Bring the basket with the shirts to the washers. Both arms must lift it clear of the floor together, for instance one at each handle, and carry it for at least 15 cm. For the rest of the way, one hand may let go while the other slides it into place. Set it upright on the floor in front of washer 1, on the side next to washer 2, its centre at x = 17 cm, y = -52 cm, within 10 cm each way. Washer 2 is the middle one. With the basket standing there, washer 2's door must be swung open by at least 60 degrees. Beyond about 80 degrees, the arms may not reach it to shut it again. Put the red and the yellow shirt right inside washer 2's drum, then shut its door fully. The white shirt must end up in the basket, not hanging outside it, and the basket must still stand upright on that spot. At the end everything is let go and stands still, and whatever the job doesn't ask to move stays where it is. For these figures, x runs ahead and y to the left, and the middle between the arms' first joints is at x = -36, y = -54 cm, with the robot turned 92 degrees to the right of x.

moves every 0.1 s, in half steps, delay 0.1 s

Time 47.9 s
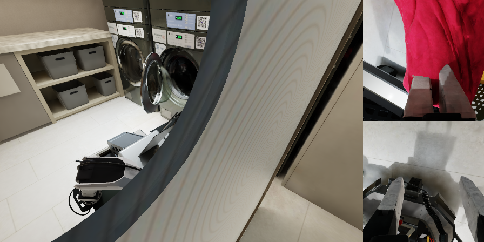C536 R500686339532595500443519420060 L535657526501582557588527460010

L467484546508498500492
L468486548510500502492
L463484556511502503492
L455480569513502502492
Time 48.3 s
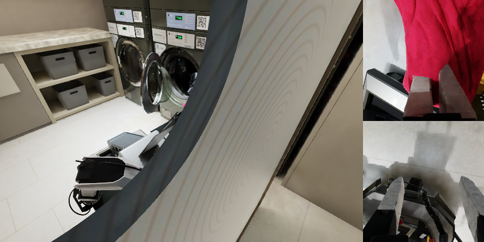C536 R500686339532595500443519420060 L529655535500579561587530461010

L468486548508500500492
L470488549510500502492
L467486560511504503492
L458484572513504504492
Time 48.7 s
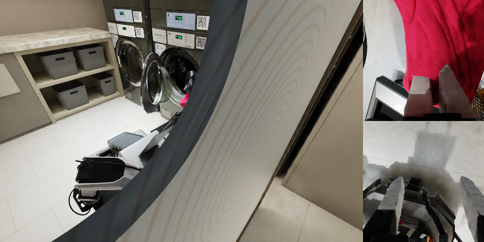C536 R500686339532595500443519420060 L522654545500576565586533461010

L468488551510502502492
L474490551510502502492
L472488563511506503492
L467488577513506502492
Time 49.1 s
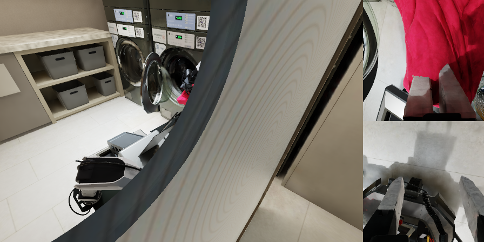C536 R500686339532595500443519420060 L517653556500573568585536461010

L474490553508504500492
L480494554510504502492
L484490566513508502492
L482494582514510503492
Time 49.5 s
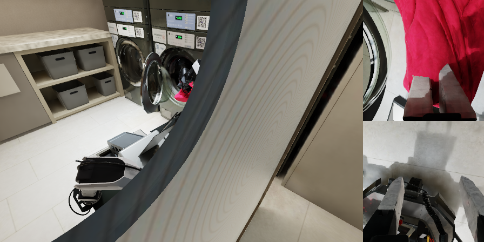C536 R500686339532595500443519420060 L512654565502571570584537460010

L487496555508506503492
L492498555508506503492
L499496568511510503491
L499500582514514503492
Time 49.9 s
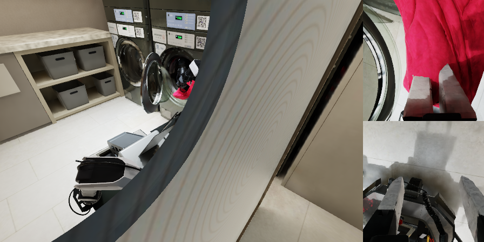C536 R500686339532595500443519420060 L509655578505567574581541458010

L502502557508510503492
L506504555508510503492
L513504565511512503492
L517510578511516503492
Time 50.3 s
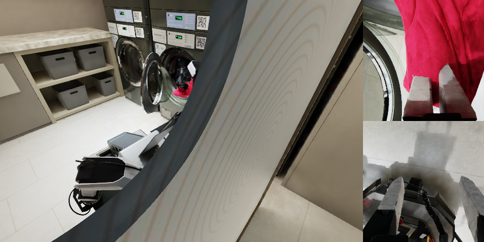C536 R500686339532595500443519420060 L509658590509564577578543455010

L514506554507512501492
L515508553508510503492
L522510560511512503491
L527516571511516503492
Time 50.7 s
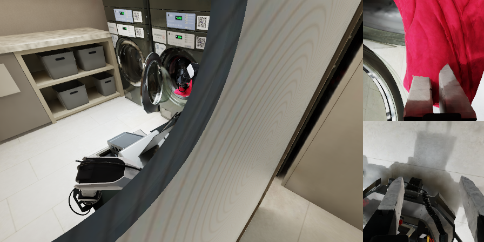C536 R500686339532595500443519420060 L512663600514561578574546451010

L525512548507512501491
L524512547507512501492
L530514554508514503491
L533522560508514503492
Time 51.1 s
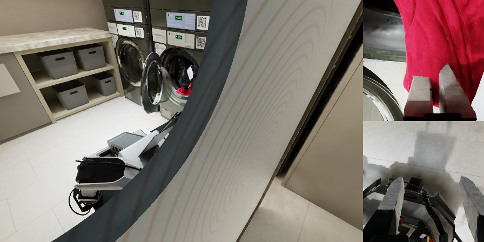C536 R500686339532595500443519420060 L516668610519559579570548447010

L542528557508516503492
L545530554507516501491
L534522537504512501492
L532522530504510501492
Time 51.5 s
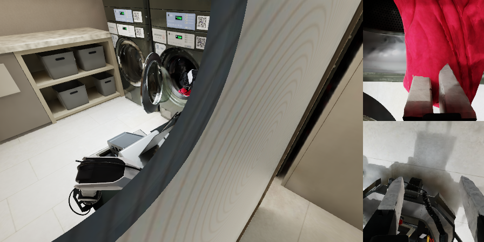C536 R500686339532595500443519420060 L522674620525556579564552443010

L532522527503510500491
L532522527503510500492
L529520522501510501492
L524518516500508500492
